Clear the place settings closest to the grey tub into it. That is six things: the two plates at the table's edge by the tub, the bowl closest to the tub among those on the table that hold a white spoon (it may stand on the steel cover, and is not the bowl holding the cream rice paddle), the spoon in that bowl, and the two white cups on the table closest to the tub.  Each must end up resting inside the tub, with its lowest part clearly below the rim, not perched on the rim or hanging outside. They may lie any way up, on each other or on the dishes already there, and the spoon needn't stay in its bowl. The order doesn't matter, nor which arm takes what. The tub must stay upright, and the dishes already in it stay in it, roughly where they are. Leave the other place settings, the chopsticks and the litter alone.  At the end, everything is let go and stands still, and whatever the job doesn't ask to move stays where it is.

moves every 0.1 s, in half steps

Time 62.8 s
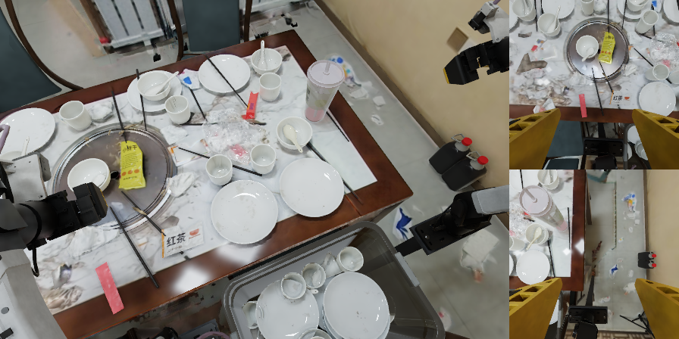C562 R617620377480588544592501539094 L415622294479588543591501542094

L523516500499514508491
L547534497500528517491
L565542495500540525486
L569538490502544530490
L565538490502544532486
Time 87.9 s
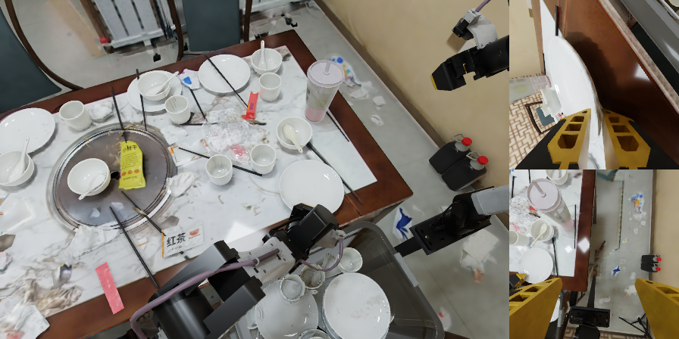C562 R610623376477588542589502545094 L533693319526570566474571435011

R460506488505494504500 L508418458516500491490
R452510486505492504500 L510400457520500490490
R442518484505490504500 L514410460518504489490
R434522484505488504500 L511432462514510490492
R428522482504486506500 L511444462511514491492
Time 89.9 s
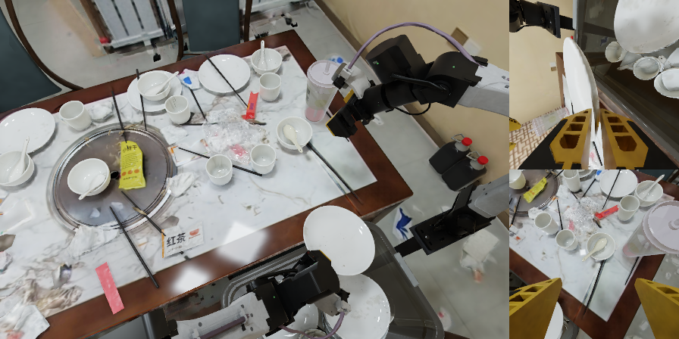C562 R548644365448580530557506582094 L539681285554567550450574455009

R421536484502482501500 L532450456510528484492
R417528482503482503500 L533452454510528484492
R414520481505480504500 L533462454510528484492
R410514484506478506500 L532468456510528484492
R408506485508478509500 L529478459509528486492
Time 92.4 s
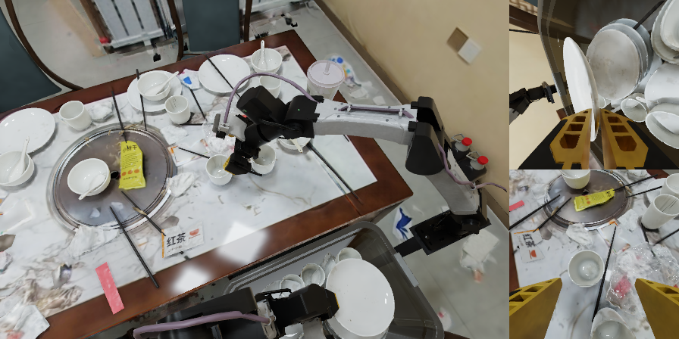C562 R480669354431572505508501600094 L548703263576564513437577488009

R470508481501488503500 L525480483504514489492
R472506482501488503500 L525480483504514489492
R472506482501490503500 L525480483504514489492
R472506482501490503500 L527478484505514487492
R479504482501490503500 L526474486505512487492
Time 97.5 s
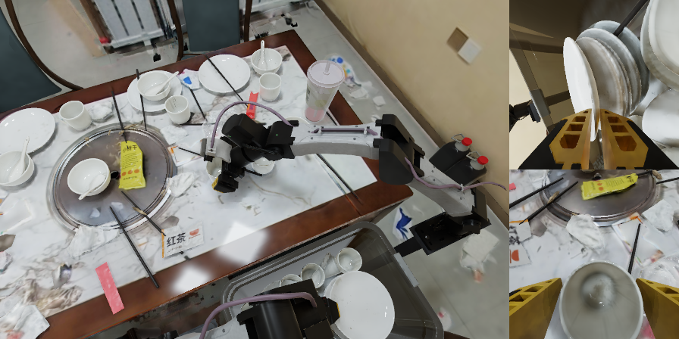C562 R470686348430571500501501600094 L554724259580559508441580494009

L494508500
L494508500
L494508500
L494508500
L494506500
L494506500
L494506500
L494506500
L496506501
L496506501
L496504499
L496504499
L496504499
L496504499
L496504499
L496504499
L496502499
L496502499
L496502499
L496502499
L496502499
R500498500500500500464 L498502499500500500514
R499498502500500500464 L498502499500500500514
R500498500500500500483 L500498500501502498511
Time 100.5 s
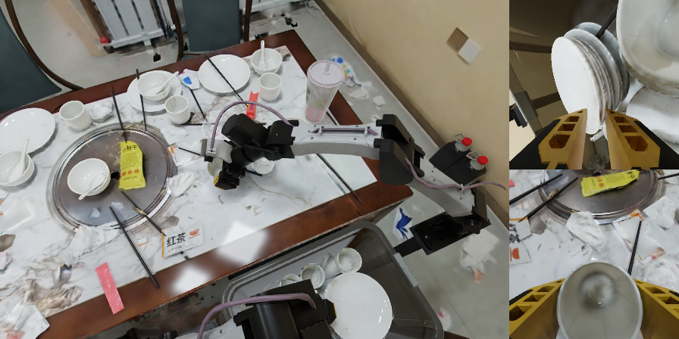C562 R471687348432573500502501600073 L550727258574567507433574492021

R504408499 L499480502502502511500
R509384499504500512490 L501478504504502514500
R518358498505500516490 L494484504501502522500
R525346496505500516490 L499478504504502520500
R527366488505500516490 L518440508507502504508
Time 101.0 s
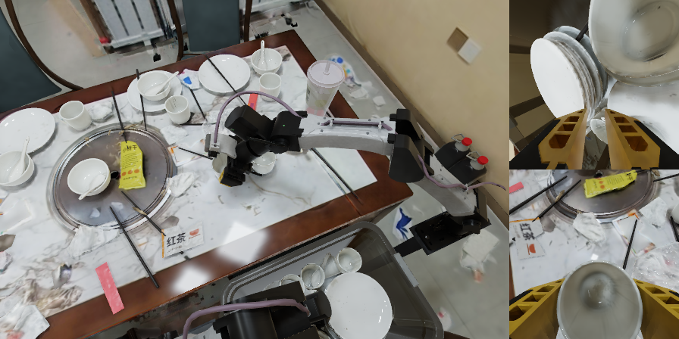C562 R476677347434576500502502600073 L544727257558582504419558489023

R527404482506500515490 L523414508508502496508
R531440477502500511490 L525396507507504492505
R536458470501500509490 L500410519503490491500
R539456465501500509490 L475430530499476491500
R542442464502502511490 L447450537496464494500
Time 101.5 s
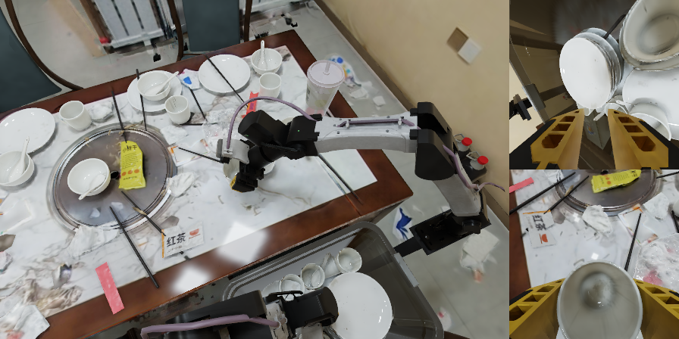C562 R485677341435576499501502600073 L544711260561579509422561486029

R540432463503502516490 L430462544490454499500
R540432463503502516490 L429460546491452497500
R541440466502502513490 L433456547491450495500
R541448466501502511490 L433456547489450494500
R541452466501504511490 L431458546489450496500
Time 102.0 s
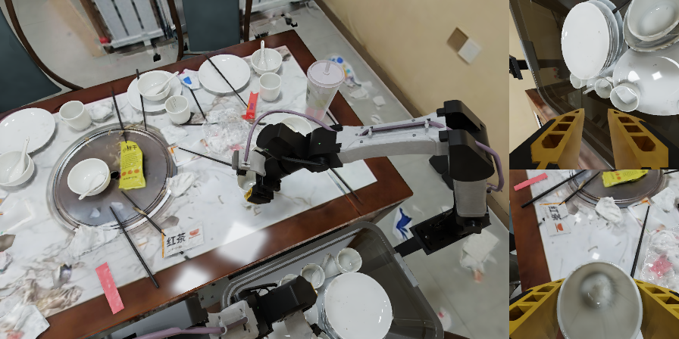C562 R494676332434575499500501600073 L530703268557579521431561460029

R541452466500498513490 L431458546489452494500
R542450464502492513490 L432458544491452495500
R541452466502486513490 L432462544491452495500
R539454460502482513490 L430462544491452495500
R538456456502476513490 L428466545491452495500
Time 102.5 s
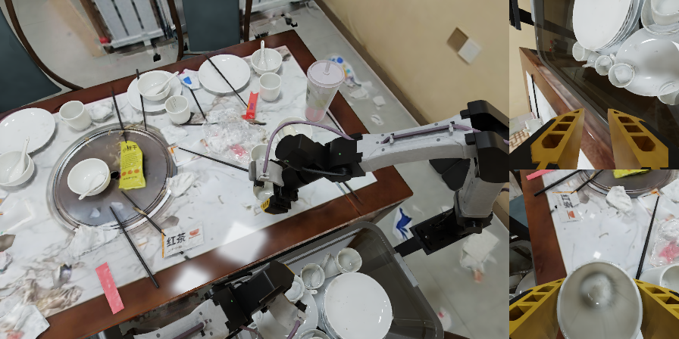C562 R504677326434575496496501600073 L516694277551579533449559438029

R540456452500474513490 L428466543491452495500
R540456450500472513490 L428468543491454495500
R538456450502472513490 L430468544491454495500
R538458450502472513490 L432466544492454493500
R538462450502472513490 L437462548492454491500
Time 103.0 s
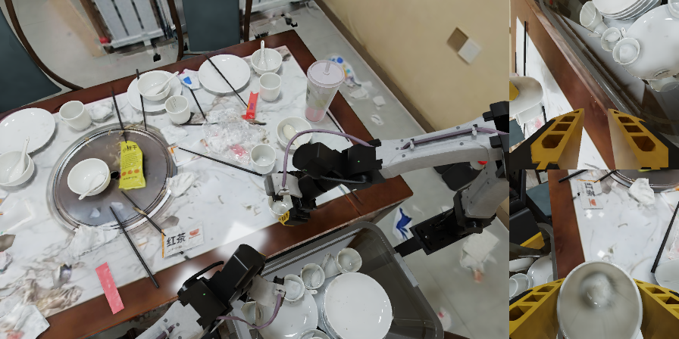C562 R514677317436576487482502598073 L499690284539582542472554420029

R540464452499472515490 L440456551495456490500
R540464450499470515490 L443452555497458490500
R540466450500470513490 L442456552495458490500
R539466448500470513490 L440458551495458490500
R541468448500472513490 L440462551495458490500
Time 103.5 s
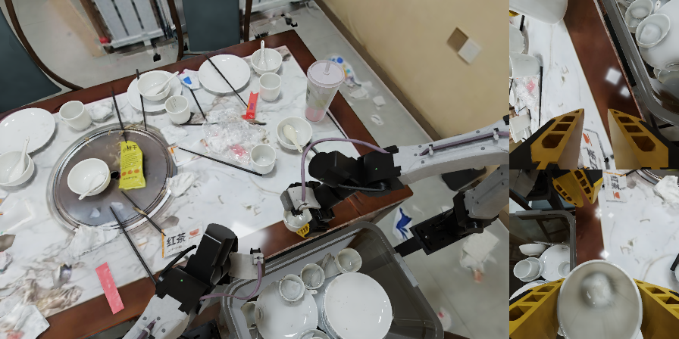C562 R523678309438575478468502595073 L484685294527584548501549413029

R543470449500472513490 L438464551497460490500
R542472451499472515490 L438470551495460490500
R540474450497472514490 L435476548492460491500
R540478450498470512490 L435478548492460491500
R540480450498470512490 L434478549492460491500
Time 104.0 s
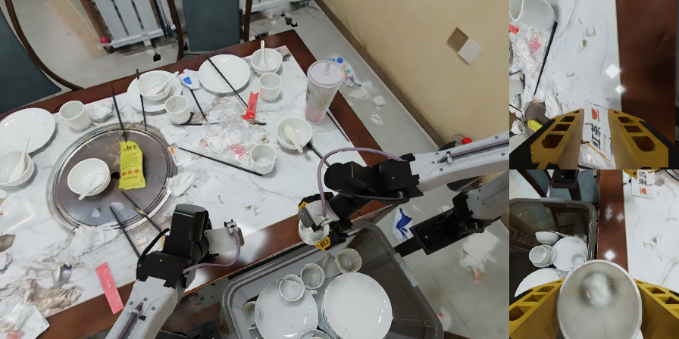C562 R533679301442575469455502589073 L469682303515585550528545415029

R542482451498470512490 L434478549494458492500
R542484451498472512490 L433480549494458492500
R540486450498472512490 L431480548494458492500
R540490450498472512490 L428482549492456493500
R540492452496472511490 L428482549492456493500
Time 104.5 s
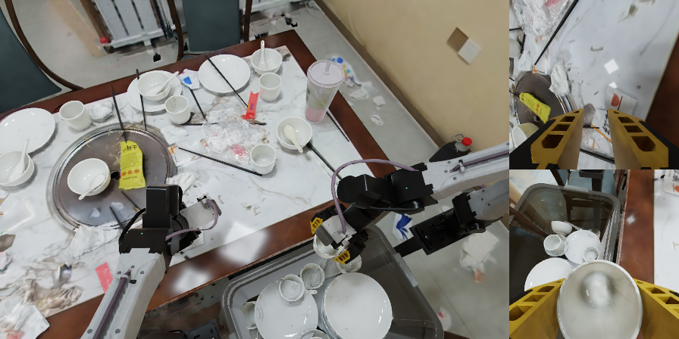C562 R542682292447575461442502582073 L455680312504588547553538425029

R541496455496472511490 L426482551493454496500
R539496454496472511490 L422480549493454496500
R541498453496472511490 L420482549493454496500
R540500452496472511490 L418482548495452496500
R539502454494472511490 L420484549494452498500
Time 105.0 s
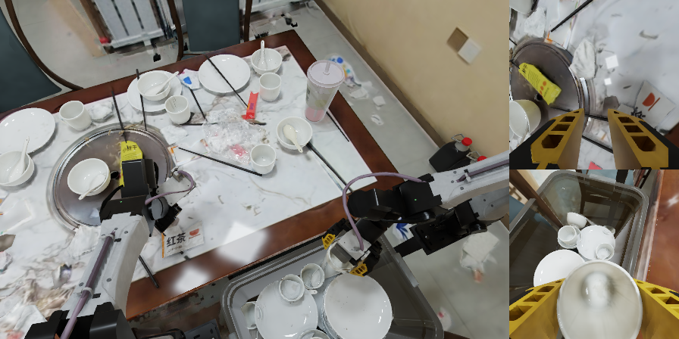C562 R551687285453575453431502573073 L440678321494591542575532441029

R538504456494472511490 L418484548492452497500
R540506457495472509490 L418484548492452497500
R541506455495472509490 L416484547492452497500
R539508454495472509490 L416484547494452498500
R539510454495472509490 L414484547494450498500
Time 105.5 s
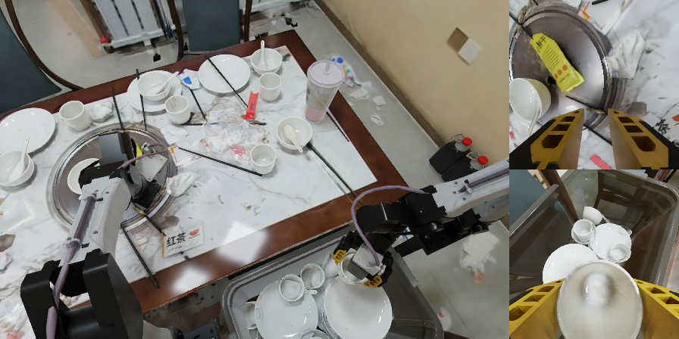C562 R559692277459574447421501562073 L425677330486594532590525464029

R541514455496472507490 L415486545494450498500
R544520458494472504490 L415486545494450500500
R546524459495472502490 L415486545492450499500
R545526461496474501490 L420488542494452500500
R540520463496476501490 L426490538496458501500
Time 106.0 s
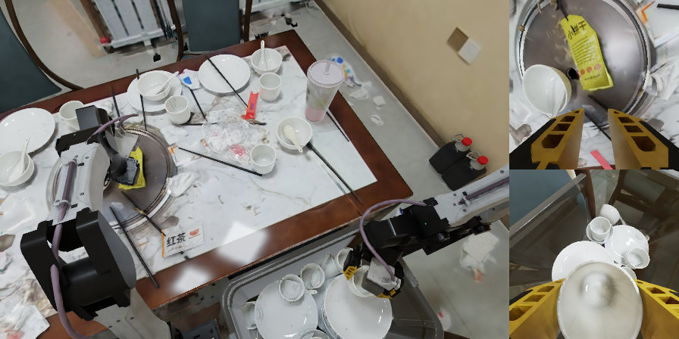C562 R567698270466573441413500550073 L410675339481596521597521490029

R534516469495480502490 L437492529496464501500
R522508478495486502490 L456494519497476501500
R521506482494486500490 L463496515499478502500
R518504483494488500490 L466496512497482501500
R519504481494486500490 L466496514497482503500
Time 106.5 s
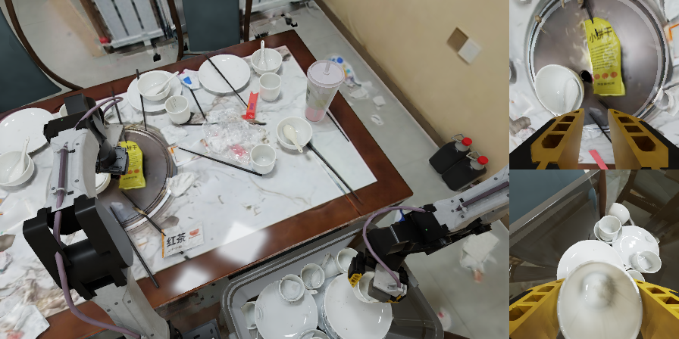C562 R570701268470573439410500544073 L403673343480596517598520504029

R519504481496488501490 L467500510495484502500
R517502482495488502490 L470500509495484502500
R516502484495488502490 L470500507497486503500
R515504486496490501490 L470500507497486503500
R516502484496490501490 L471500505497486503500
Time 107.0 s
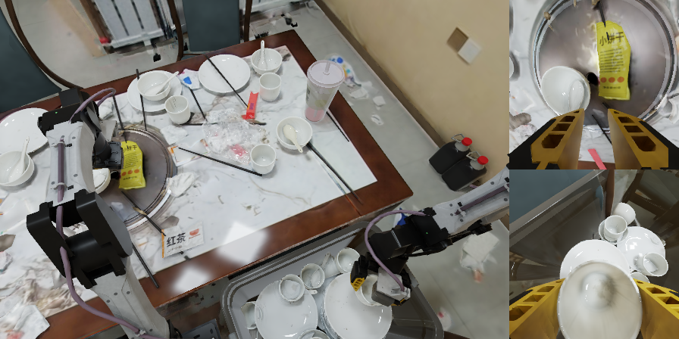C562 R572702266472573438409500541073 L400673345479597514597520511029

R513500487496490501490 L475502504497490503500
R510498491496492501490 L481504500497492503500
R507496492496494501490 L486504497497496501500
R507496492494494500490 L486502497
R507496492494494500490 L486502497
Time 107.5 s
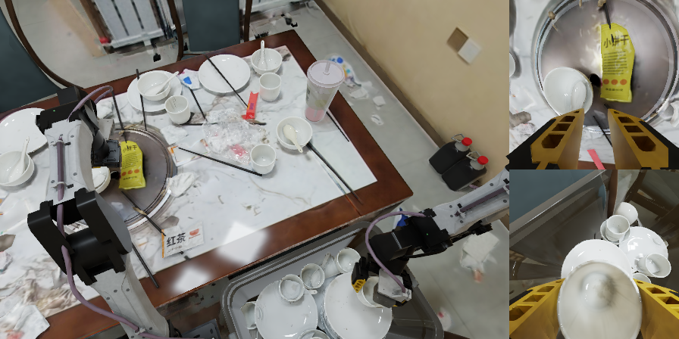C562 R573703265473573437408500540073 L399673346478597513597520514029

R507494492494494500490 L488502498
R506496494496494501490 L490504499
R504496495 L494504498
L496502499
hold
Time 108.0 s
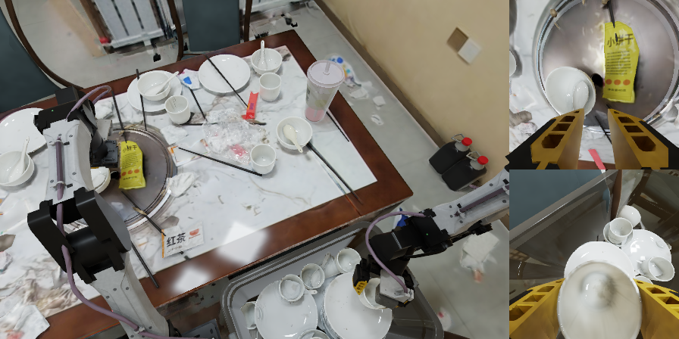C562 R574702264474572435407501537073 L397673345478597512597520514029

hold
hold
hold
R491516478 L497512497
R484534454 L491526495
R489538458 L492528493
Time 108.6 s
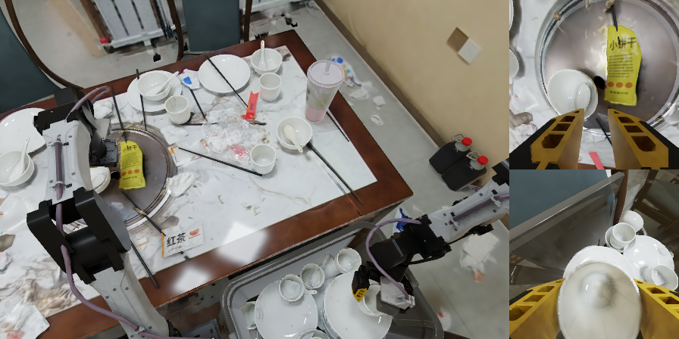C562 R574705260476570433406499533073 L396674346477596513597521515029

R481538457503508492490 L496542486
R462528451500510500490 L497544490
R458528450500510500490 L499544491
R469532468503512499490 L499542491
R473532480503512499490 L501542492494502498500
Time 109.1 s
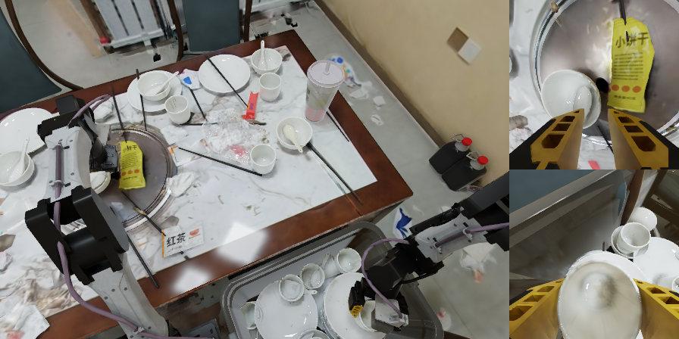C562 R572713252477571433406500533073 L394680346476596514596521517029

R475528487503510499490 L501542492494504498500
R476524490501510498490 L503538492494504498500
R476518490500508500490 L503534492494504498500
R477516488499508502490 L503532492494502498500
R479516488501506503490 L503532492494502498500
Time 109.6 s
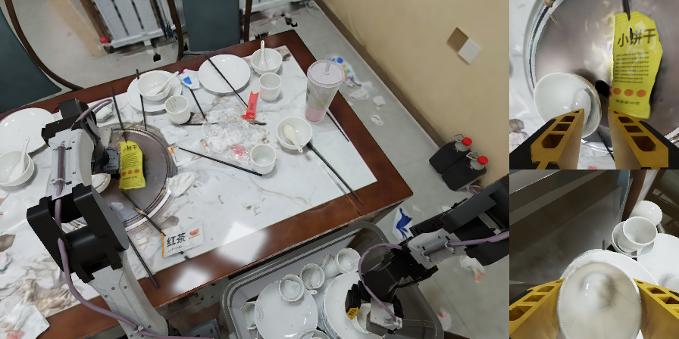C562 R571718250476571434406501534073 L393683346476596513596521516029

R480516489502506501490 L503532491494502498500
R480514491502508501490 L501530492
R480510491502508501490 L503526491
R485512495503506499490 L503522491
R486512497503506499490 L505520491
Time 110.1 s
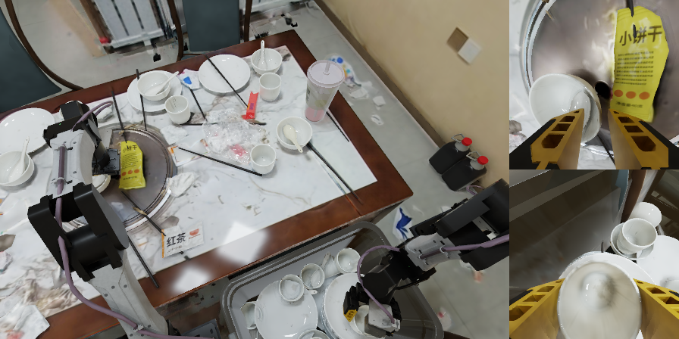C562 R570719249475570433406500535073 L393685346477596513596521516029

R488512498503506499490 L505518491
R490512499503506497490 L505518491
R490512499505506498490 L505518491
R491512501505506498490 L505516491
R497510503505504498490 L503508497
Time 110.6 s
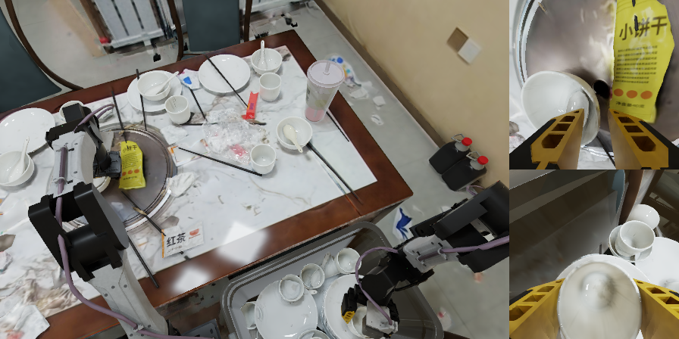C562 R568719248474569433407500536073 L393687345477597511597521516029

R501510504505504498490 L501504498
R502510505
R502510507
R504510508
R504510508
R504510508
R504510508
R504510508
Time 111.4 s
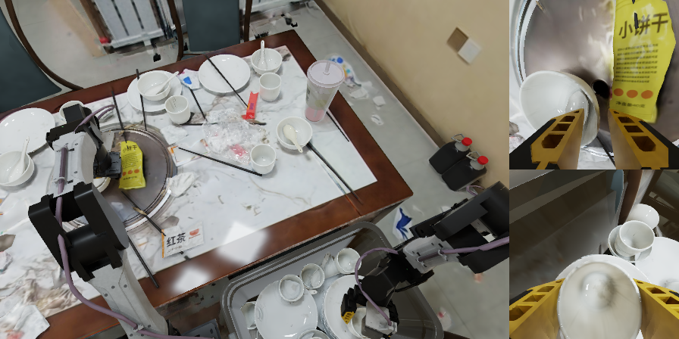C562 R568719248474570433407500537073 L393687345477597511597521515029

R504508508504502499520 L500500500500500500470
R504510508504500499520 L500500500500500500470
R504506508503500499515 L500498500500500500490
R500494500 L500498500500500500495
R499490497 L500498500500500500495
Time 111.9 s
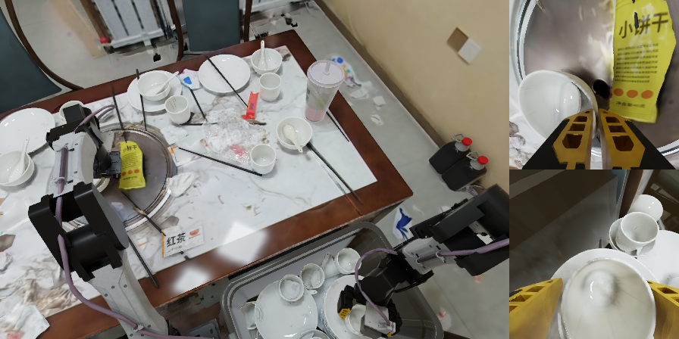C562 R569721249474572436407500538092 L393688345477597511597521515006

R499490497 L500498500500500500495
R501444503 L501454498
R504398508 L501410498
R487374514496502507500 L519412494
R468380521492506512500 L530430500516500508495
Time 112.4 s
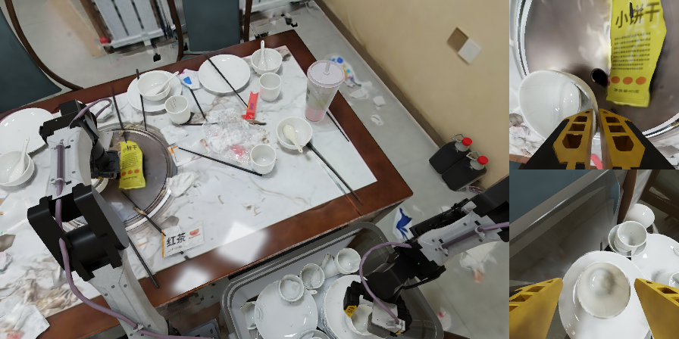C562 R570709251476574437408502539092 L395683342480598506597519514006

R473426524496506507500 L536450489513500506495
R472434526498508506500 L551444480511500504495
R467426529499508504500 L558440484516500508495
R461424521495506509500 L549438485516498508495
R450414521494506513500 L553440482514498507495
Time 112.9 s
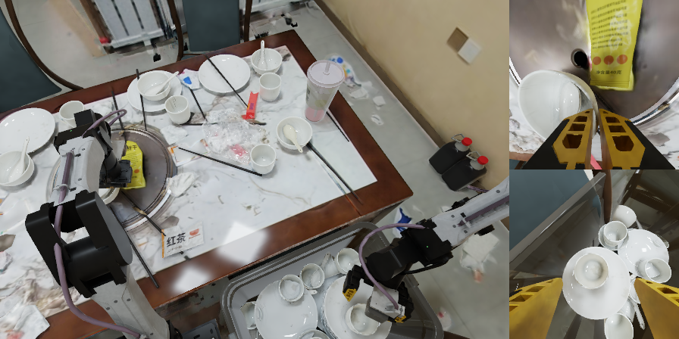C562 R568699259474577441411504545092 L405683335481598506597518513006

R455416531497508509500 L556446477514496507495
R461430522496506511500 L544450481513496506495
R455430521495504513500 L551450481513498506495
R461440529497504508500 L554452478514496507495
R457438538497506508500 L567454466513496506495
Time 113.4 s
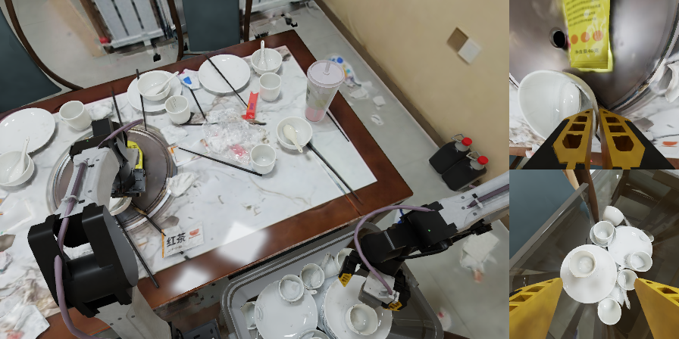C562 R564691265472578444414506551092 L414683329481598506598518513006

R454434537496504511500 L571454465514496507495
R453438539496504511500 L570454467514496507495
R454444541498504512500 L569458465514496507495
R453448543498504512500 L567460464513494506495
R455450546498504512500 L567464464513494506495
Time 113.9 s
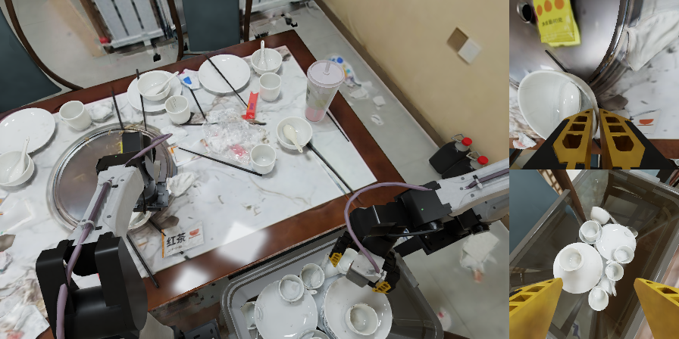C562 R557684276469579448418505557092 L431681318481598507598518511006

R455454546499504510500 L567466464513494505495
R455460546499504508500 L569468460513494505495
R454468548499504508500 L569468460513492505495
R456476548500504506500 L566468461511492504495
R460482550501504503500 L567472459511492504495
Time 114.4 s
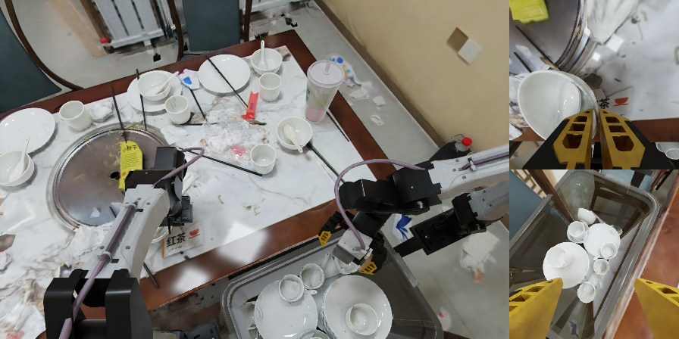C562 R550679287464580451422503562092 L447680309481598508598518511006

R458480549501502503500 L565474457511492504495
R457480553501504504500 L566476455509492503495
R457482553501504504500 L565476457510490501495
R458482553501504504500 L565476459512490502495
R457484551501504504500 L565478457512490502495
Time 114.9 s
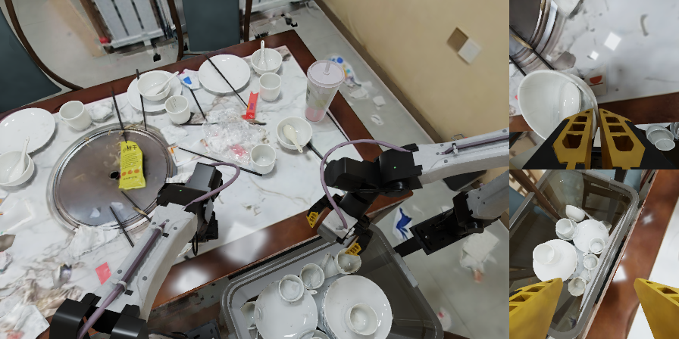C562 R543678298463581455425503567092 L462680300481598509598518510006

R457482553501504504500 L566478455510490501495
R458484553501504503500 L565480457510488501495
R458484553501506503500 L565480457511488499495
R458484553501506504500 L564482456511488499495
R460484556501506503500 L564482454511488499495
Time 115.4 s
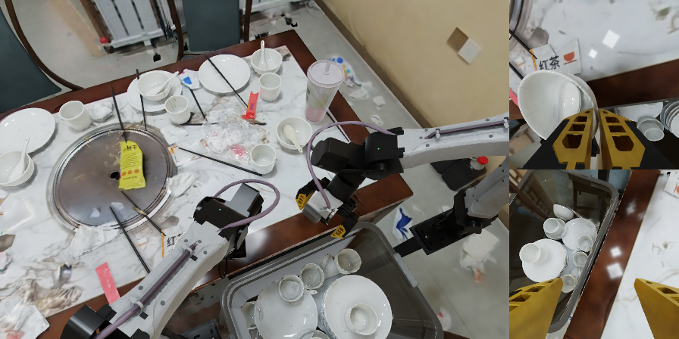C562 R536676308462582458429503571092 L477679290480598508598519509006

R459486558501506503500 L564482454511488499495
R459486558501506503500 L566484455511488498495
R459486558501506503500 L567486458510488497495
R461486559501506503500 L569492458510488497495
R458488560503506503500 L573494459508488496495
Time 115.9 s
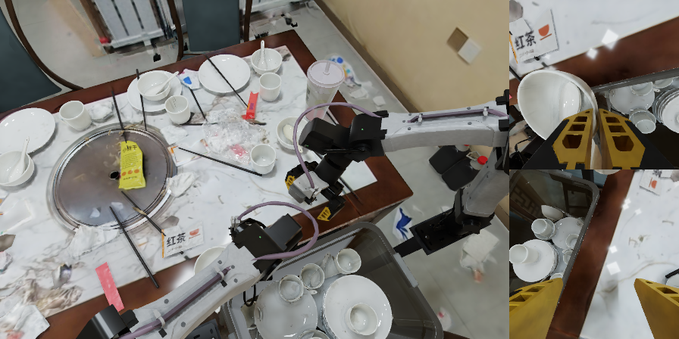C562 R529675319460583461434503575092 L490680279479597510597520510006

R460488560504508501500 L578496463506488494495
R460490560504508501500 L580498464506488494495
R462490563504508501500 L580504464506490494495
R463492564504508499500 L581510462507490492495
R463492565504508499500 L580518464505490491495
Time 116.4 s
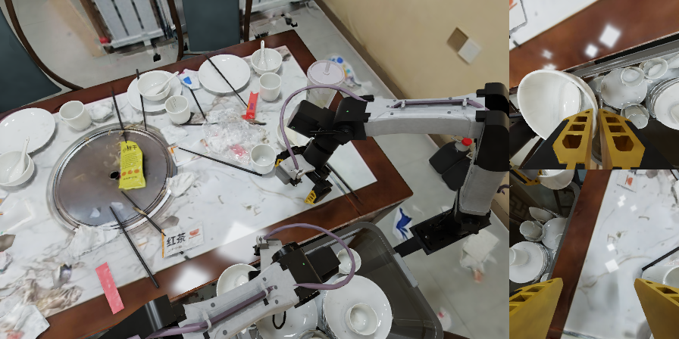C562 R523673330459584464438503578092 L504685269478597510597521511006

R463492565506508500500 L578522463505490491495
R463492565506508502500 L573530466505492491495
R463492565504508499500 L570534467505492491495
R465494566504510499500 L565540470503492492495
R465496566504510499500 L565544471503492492495
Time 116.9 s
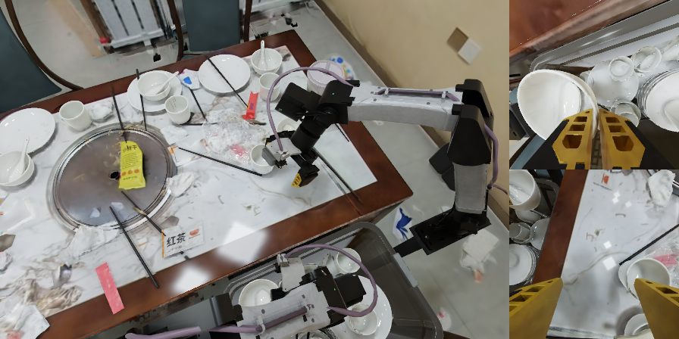C562 R515672341458585469443502582092 L516696263479597511597520513006

R465496564504510499500 L561548470503494492495
R465494566504510499500 L561550470503494492495
R468496563504510499500 L556548473502496494495
R472498558504510499500 L550540477502496494495
R477498549503508499500 L544530481500496494495
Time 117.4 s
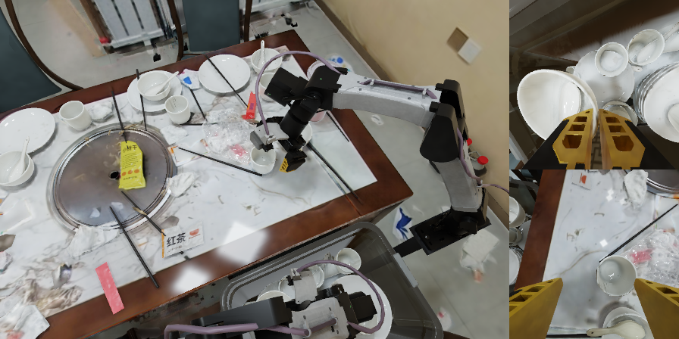C562 R509670351457586473447500585092 L523709258479597511597519514006

R486500535502506501500 L536512487501496492495
R487502532502506501500 L534506488501496492495
R490502528 L534506488502498494495
R490502530501506498500 L534510486502498494495
R492504529501506498500 L532508488502498494495
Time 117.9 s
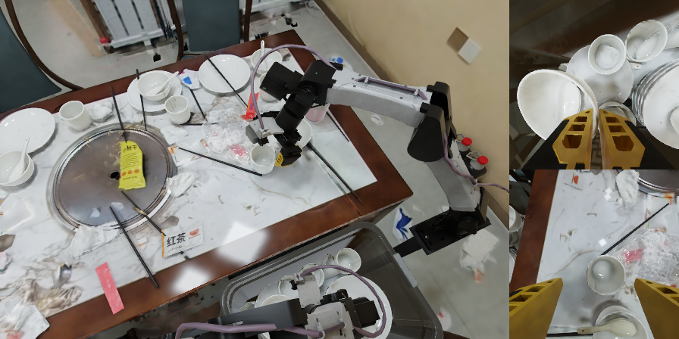C562 R507670355457587474448500586092 L526714256479597511597519515006

R492504529500506500500 L531504489502498494495
R493502527 L531502489500498494495
R493504525 L533502490501500492495
R493504525501506498500 L531502489501500492495
R495504520 L527498490502500494495
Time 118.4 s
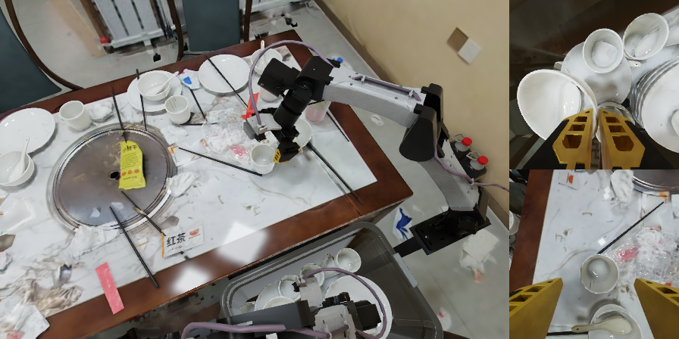C562 R505670357457587475449500586092 L528717255480597511597519515006

R496504518 L524494491
R499504515 L523490493
R499506515 L523488495500498494495
R500508513 L521488494
R500506513 L521488494
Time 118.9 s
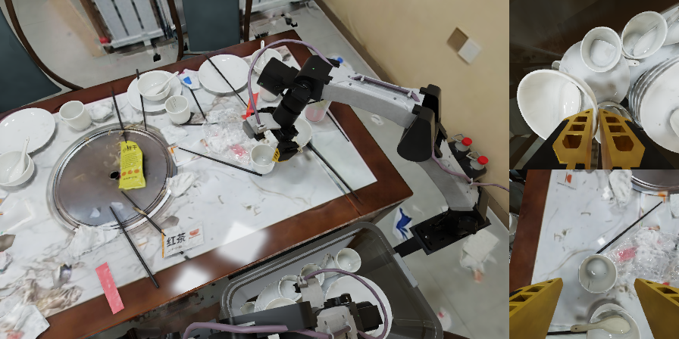C562 R505670358458587476450500586092 L529717255481598511597518515006

R500506513 L516490495
R501504509 L510492497
R501502504 L503494499
L500496500
L502496501
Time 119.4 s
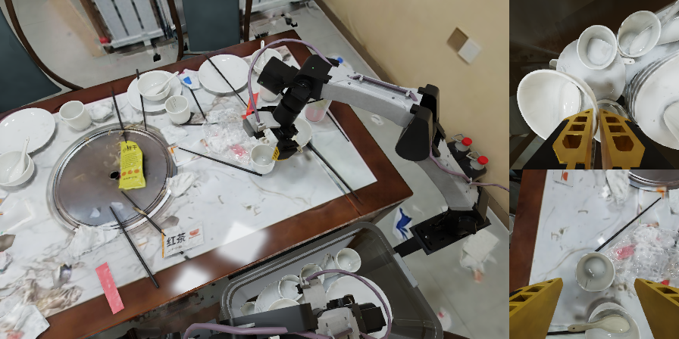C562 R505670359458587476451500587092 L531717254482598511597517516006

L502496501
L502496501
L502496501
L502496501
L502496501
L502496501
L502496501
L502496501
R494518492 L504526501
R488534485 L504554501
R490546480 L500570500
R497550478 L482576496499502510495
R497548478 L476566496498500512495
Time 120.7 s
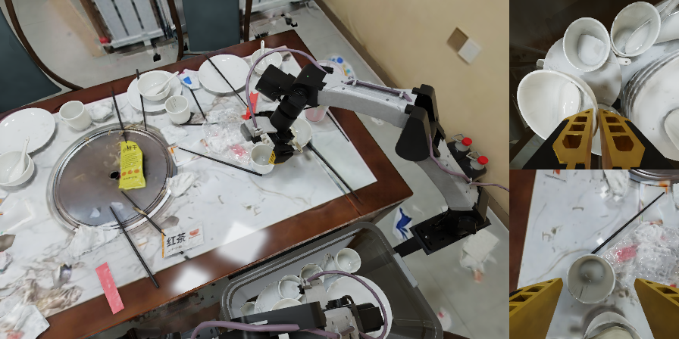C562 R503677360456587477452499588092 L533724255484598511598514516006

R499542478 L480556495499500508495
R500534481 L484548497500500506495
R500528483 L482544496500500506495
R500526481 L480540497499500508495
R500524481 L478538497499500508495
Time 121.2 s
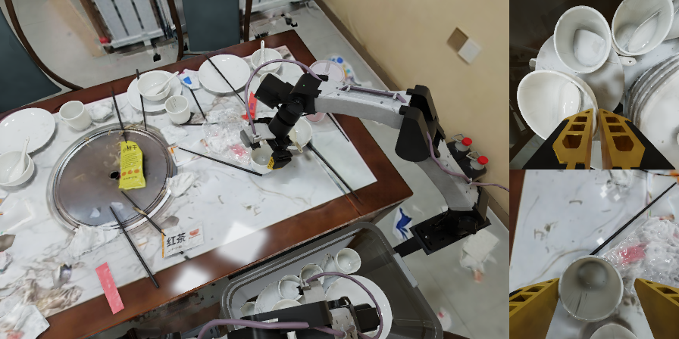C562 R503683359456587477452499588092 L533728255484598511598514516006

R500526481 L480538497499500508495
R500526481 L482538498500500506495
R500526481 L480538497500500506495
R502524482 L480532495500500506495
R502518482 L478528497499500508495
